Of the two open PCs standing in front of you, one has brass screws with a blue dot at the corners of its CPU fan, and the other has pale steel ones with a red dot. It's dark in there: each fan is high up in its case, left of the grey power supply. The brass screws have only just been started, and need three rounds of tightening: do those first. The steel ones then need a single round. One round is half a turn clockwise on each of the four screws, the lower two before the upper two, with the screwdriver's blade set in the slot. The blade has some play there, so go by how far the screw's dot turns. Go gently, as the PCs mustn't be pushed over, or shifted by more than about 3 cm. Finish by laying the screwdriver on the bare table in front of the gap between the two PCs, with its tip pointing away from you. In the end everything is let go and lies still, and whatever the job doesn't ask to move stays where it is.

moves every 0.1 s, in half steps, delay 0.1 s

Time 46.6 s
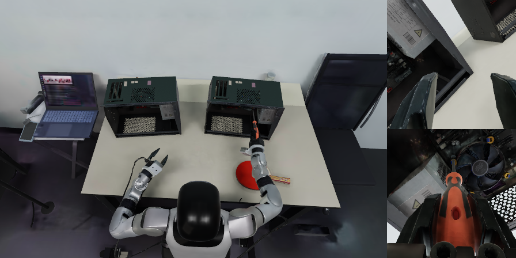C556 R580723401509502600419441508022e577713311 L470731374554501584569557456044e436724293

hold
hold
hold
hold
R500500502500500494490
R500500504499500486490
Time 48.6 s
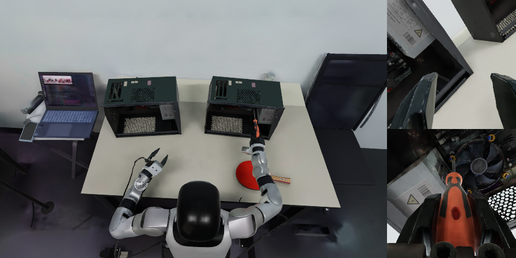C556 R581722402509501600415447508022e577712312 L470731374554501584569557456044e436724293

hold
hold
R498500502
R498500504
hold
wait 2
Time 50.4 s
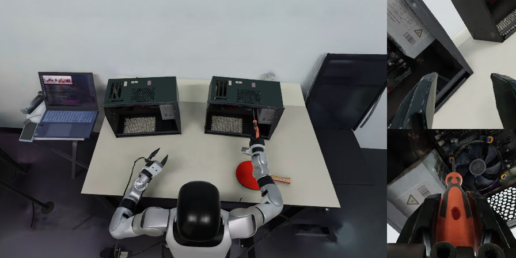C556 R580723401508502600415447507022e577712311 L470731374554501584569557456044e436724293

R504500504
hold
hold
hold
R500502502
R500502504
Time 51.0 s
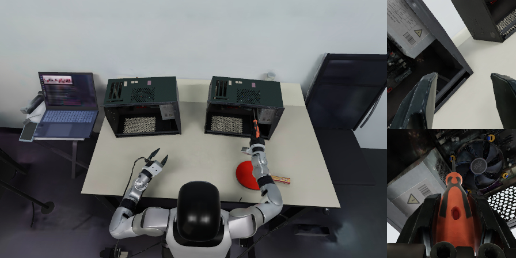C556 R581723402509501600415447508022e577712311 L470731374554501584569557456044e436724293

R500502504
hold
hold
hold
hold
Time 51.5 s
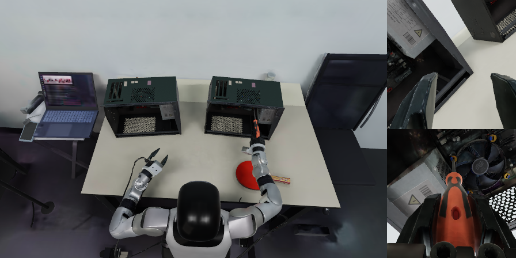C556 R581723402509501600415447508022e577712312 L470731374554501584569557456044e436724293

hold
hold
hold
R500500502
R502500504
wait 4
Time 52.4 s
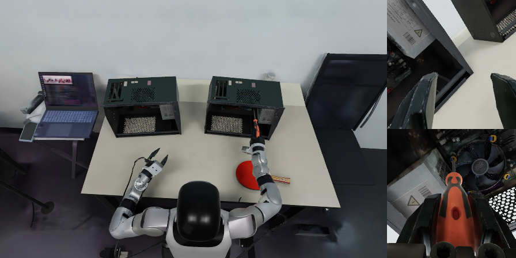C556 R581723403509501600415447508022e576712312 L470731374554501584569557456044e436724293

R500500502
R498500504
R500500504501500514490
R500500502502500528490
R502498500504500554490
R502498498506500570490
R502496498506500580490
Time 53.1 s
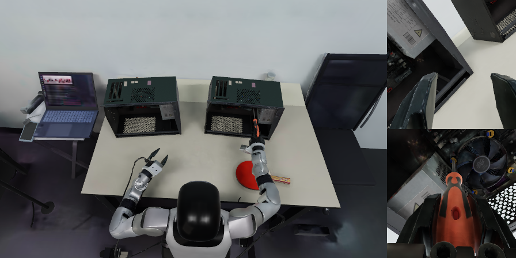C556 R581723403509502600432427507022e576714313 L470731374554501584569557456044e436724293

R500496498508500580490
R500496498509500582490
R500496498509500582490
R502496498509500582490
R502496498509498582490
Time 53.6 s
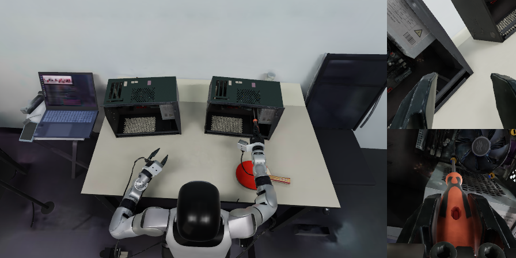C556 R580723404510501600487401503022e574717312 L470731374554501584569557456044e436724293

R502496498508498580490
R502496498506500580490
R504498498506500580490
R504498498507500582490
R504498498507500582490
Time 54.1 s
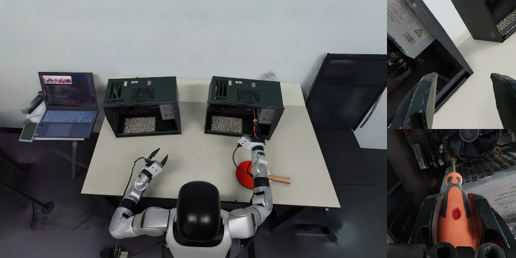C556 R579723404510502599546411497022e571721312 L470731374554501584569557456044e436724293

R504500498507500582490
R502500498506500580490
R502500498506500580490
R500500498506498580490
R500498498508498580490
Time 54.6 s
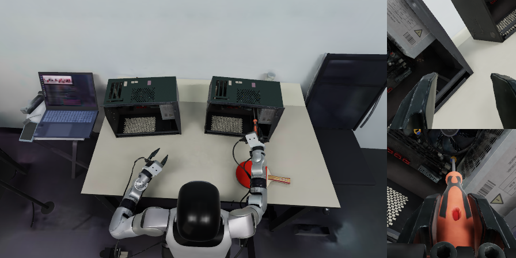C556 R579722404511503599589455492022e566724313 L470731374554501584569557456044e436724293

R500498498508498580490
R498498498508498580490
R498498498506498578490
R498496498506498578490
R498496498508498578490
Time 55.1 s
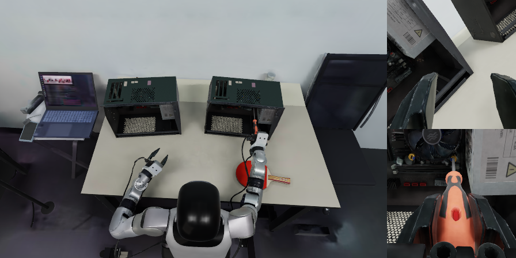C556 R579722404510503599598515490022e562726314 L470731374554501584569557456044e436724293

R498498498508498578490
R498498496508498578490
R496496498508498578490
R496496498507498564490
R496496498504498550490
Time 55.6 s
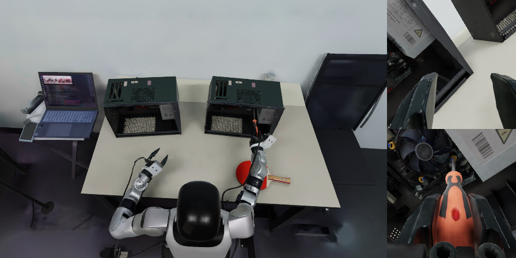C556 R579721404509503600572569491022e558727316 L470731374554501584569557456044e436724293

R496496498502498526490
R498498498501500510490
R496498500
R496496500
R496496500
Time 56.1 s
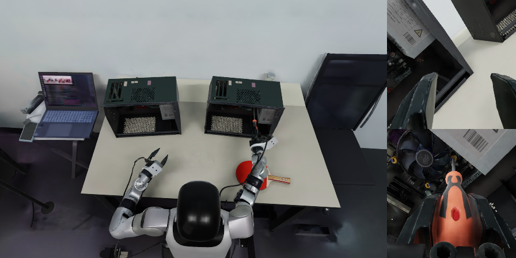C556 R579721403508503600563578492022e557726317 L470731374554501584569557456044e436724293

R496496500
R496496500
R498496500
hold
hold
hold
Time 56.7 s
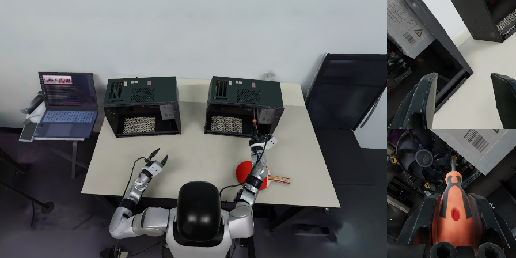C556 R579721403509504600563577491022e557727317 L470731374554501584569557456044e436724293

R500498494501500484490
R499500490500500472490
R499498488497498466490
R495496488498498470490
R487490491496496446490
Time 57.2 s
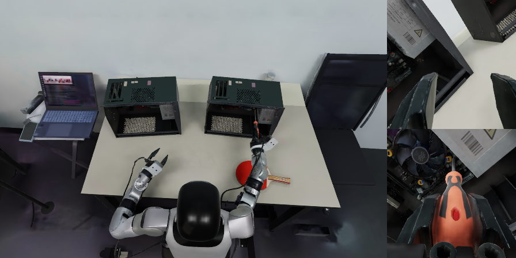C556 R580722401511504599575566489022e559728314 L470731374554501584569557456044e436724293

R481488493493496418490
R474480496492496394490
R468476497491496386490
R462470499490496380490
R464466499490500376490
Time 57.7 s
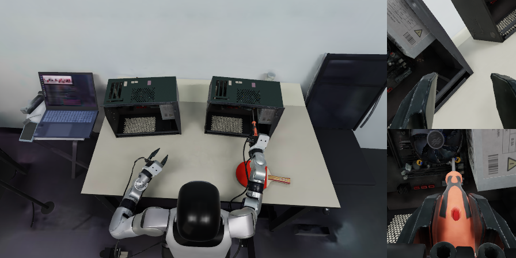C556 R575719400509503600600497491022e564727311 L470731374554501584569557456044e436724293

R462464499490500372490
R464464499488502371490
R468464503487504369490
R470458504489504368490
R478462506490504370490
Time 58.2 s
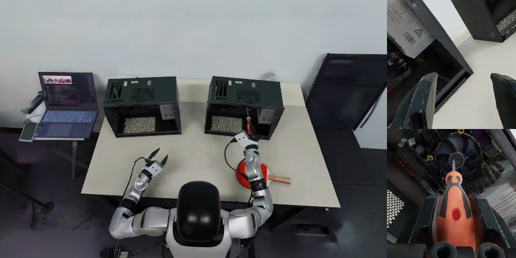C556 R567711400508502600551414498022e573718311 L470731374554501584569557456044e436724293

R484464505492506374490
R493466507492508378490
R496466506494508380490
R505472508495508386490
R513476509497508392490
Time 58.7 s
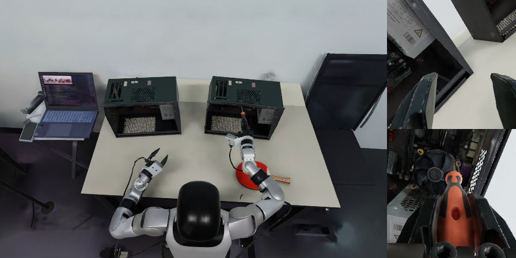C556 R562705401505503600460408505022e578705315 L470731374554501584569557456044e436724293

R519482511501508432490
R521482512504508470490
R523478510507508493490
R519468509510508499490
R519466507510506501490
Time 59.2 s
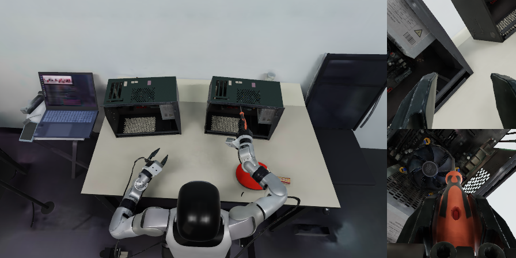C556 R562707402505506600435424508022e578700316 L470731374554501584569557456044e436724293

R517466507510506501490
R516466505510506501490
R520464504512508501490
R516470505510508501490
R510480503506504502490
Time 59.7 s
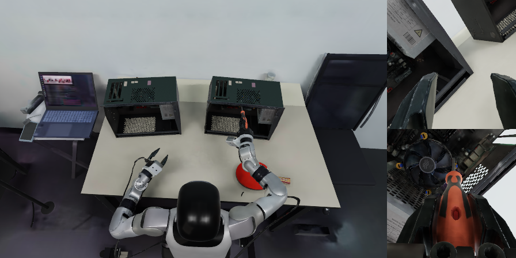C556 R563704403507502600435424506022e578700316 L470731374554501584569557456044e436724293

R504490502
hold
hold
hold
hold
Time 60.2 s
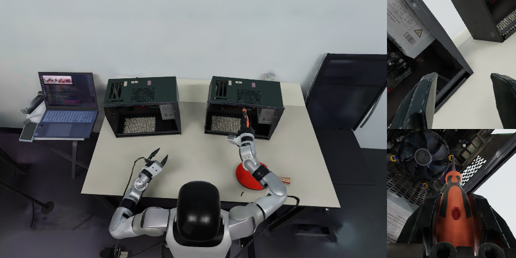C556 R564703403508501600436424506022e578700317 L470731374554501584569557456044e436724293

R502500502500502498490
R504500504
R504500504
hold
R496504500
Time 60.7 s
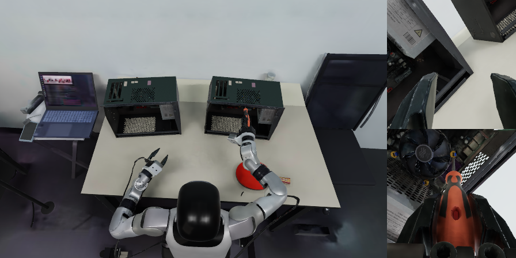C556 R565702403509501600435424507022e578700317 L470731374554501584569557456044e436724293

R494504500
R494504500
R496502500
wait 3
R500502502
R500502502
hold
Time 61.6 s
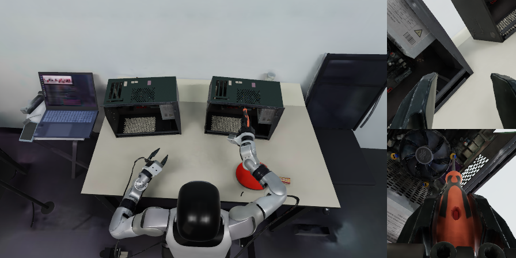C556 R564703404509501600435424507022e578700317 L470731374554501584569557456044e436724293

hold
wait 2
R500500504
R500500506
R500500504
hold
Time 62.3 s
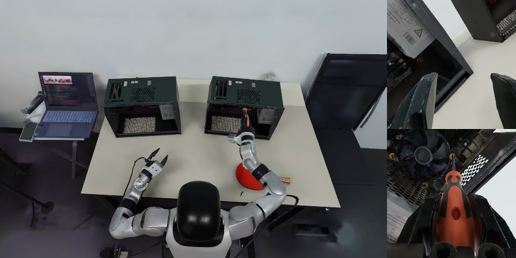C556 R564703404509501600435424506022e578700317 L470731374554501584569557456044e436724293

hold
hold
R500502502
R500502504
hold
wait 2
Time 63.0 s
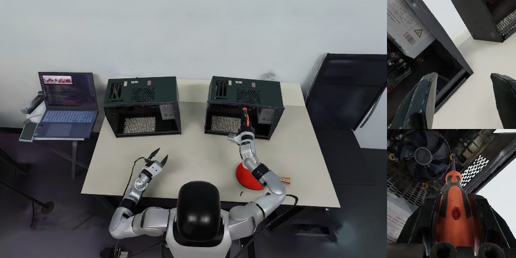C556 R564703405508501600435425506022e578700318 L470731374554501584569557456044e436724293

hold
R500502496
R499502492
R501502490
R505502488
R504502494
R504502502
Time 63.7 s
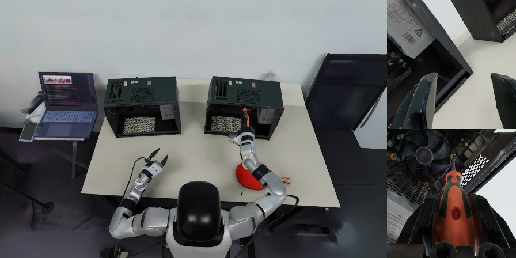C556 R564703404509501600435424507022e578700317 L470731374554501584569557456044e436724293

R504502504
hold
hold
hold
hold
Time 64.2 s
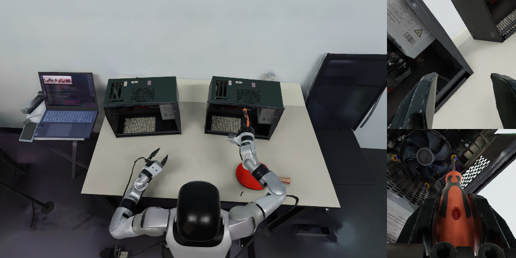C556 R564703404509501600435424507022e578700317 L470731374554501584569557456044e436724293

R500498502
R502498504
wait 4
R498498502
R498498504
hold
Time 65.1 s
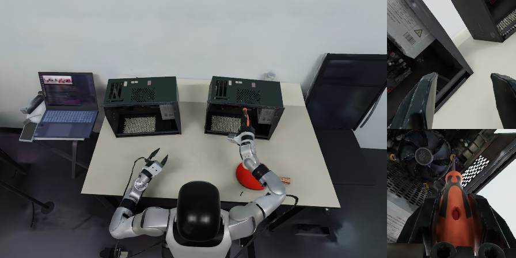C556 R564703405508501600435424506022e577700318 L470731374554501584569557456044e436724293

hold
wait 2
R500500502
R500500504
R500500502501500512490
R500502502502500526490
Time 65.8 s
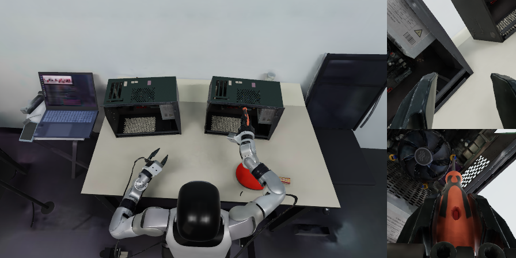C556 R564703405509502600436424507022e577701318 L470731374554501584569557456044e436724293

R504500500504502550490
R508502499505502568490
R508502497506502578490
R506502498506502580490
R506502498506502578490
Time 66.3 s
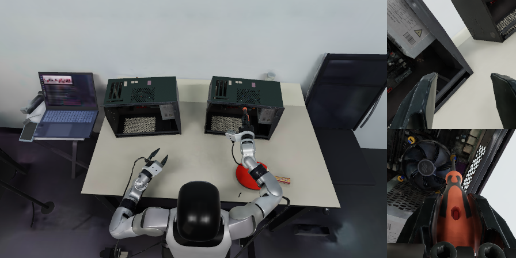C556 R564704406509501600478402503022e575705318 L470731374554501584569557456044e436724293

R506500500506502578490
R506500500506502578490
R506502498506502578490
R504502498508500578490
R504502498508500578490
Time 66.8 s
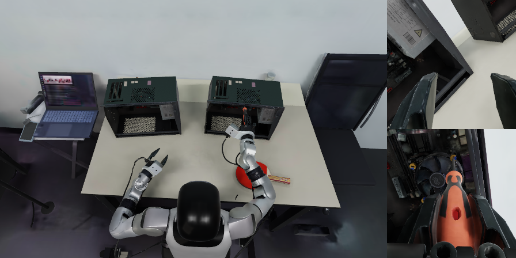C556 R563704406510502599537407498022e571712319 L470731374554501584569557456044e436724293

R506502498506502578490
R506502496506502578490
R506502496506502578490
R506504496506500576490
R504502498506500576490
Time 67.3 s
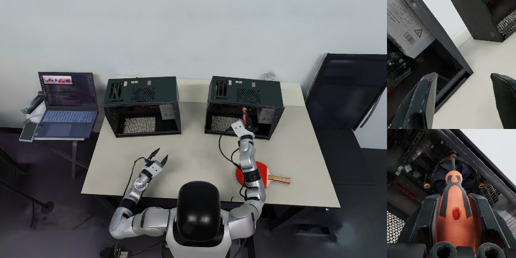C556 R562704406510503599584446493022e564719320 L470731374554501584569557456044e436724293

R504502496506500574490
R502502496508500574490
R502500496508500574490
R500498498508502576490
R500498498506500574490
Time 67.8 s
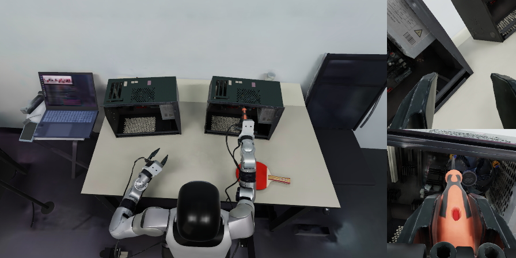C556 R562704406510503599599503490022e556723321 L470731374554501584569557456044e436724293

R500496496508500574490
R500496496508500572490
R498496496508502572490
R500494498508502572490
R500494496508502572490
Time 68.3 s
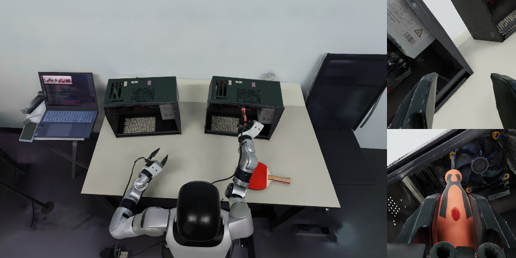C556 R562703406509504600580559491022e546723324 L470731374554501584569557456044e436724293

R500494496508502572490
R500494498507502560490
R500494498506500546490
R500494498504500522490
R500494498502502506490e490496503
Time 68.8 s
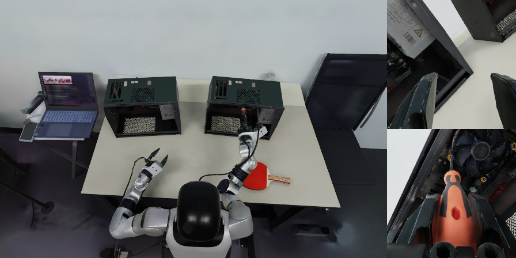C556 R563703406508504600546588493022e540721326 L470731374554501584569557456044e436724293

R498492500e492496503
R498492498502502494490
R498492498501502492490
R498490498501502492490
R498490498501502492490
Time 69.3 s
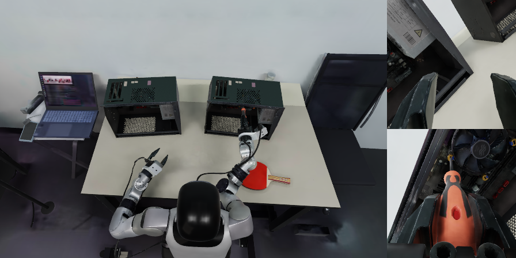C556 R563703406508503600545589493022e539721326 L470731374554501584569557456044e436724293

R496490498501502492490
R497490492500502478490
R497492486497502464490
R497490482497500460490
R495490482497500464490
R487486487499496442490
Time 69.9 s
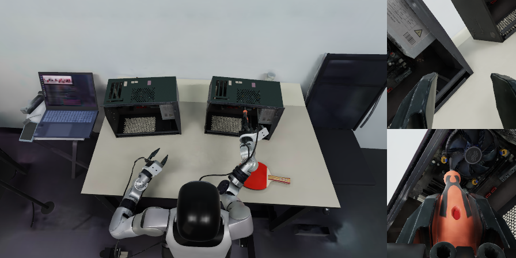C556 R566705403513507599557581487022e542723324 L470731374554501584569557456044e436724293

R477476492499492416490
R481478493495492392490
R478480496493490386490
R482482495492488380490
R486486495490488378490
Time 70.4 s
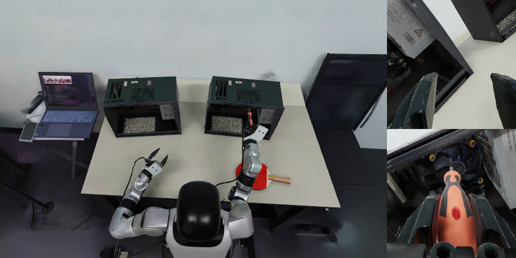C556 R569704401515505599596522484022e555724320 L470731374554501584569557456044e436724293

R492492497488490375490
R494496496488490375490
R500502498486490373490
R504508498484492373490
R506510500484492373490
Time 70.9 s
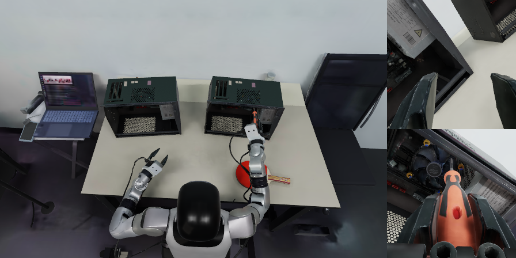C556 R574702400514501599573433491022e572717313 L470731374554501584569557456044e436724293

R508514501484494375490
R510516501484494377490
R512514503484496379490
R512512503484496381490
R512514505485498385490
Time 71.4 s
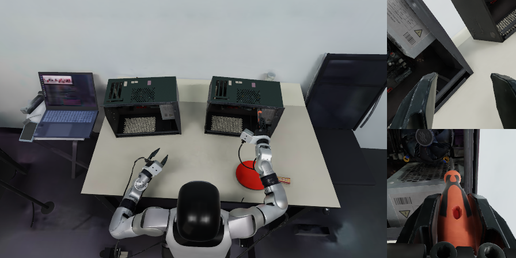C556 R580702400512499599490401500022e581707309 L470731374554501584569557456044e436724293

R510516505485500391490
R510516505486500395490
R508514505489500433490
R508514505491502467490
R506512504495502490490
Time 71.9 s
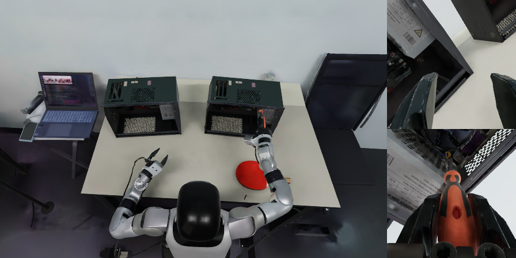C556 R582702401509501600434425507022e582700310 L470731374554501584569557456044e436724293

R504508502
R502506500
R502504500
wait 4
R500498500
R498496502
R498496502
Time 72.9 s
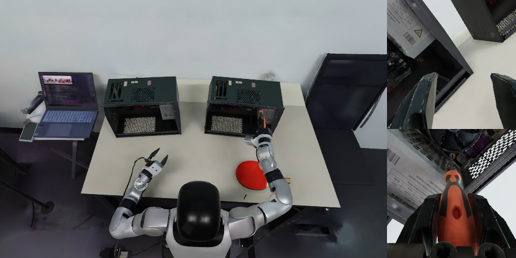C556 R582703402509501600433426507022e582700310 L470731374554501584569557456044e436724293

hold
hold
hold
R500500504
R498500506
hold
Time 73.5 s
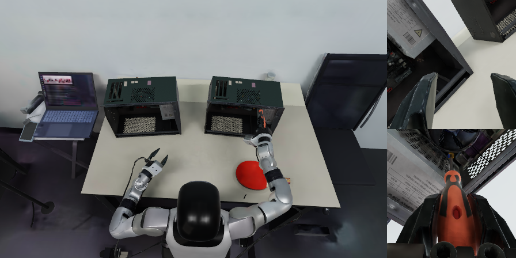C556 R582703402510502600433426508022e582700311 L470731374554501584569557456044e436724293

hold
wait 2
R498502496
R497502492
R499502490
R499502488
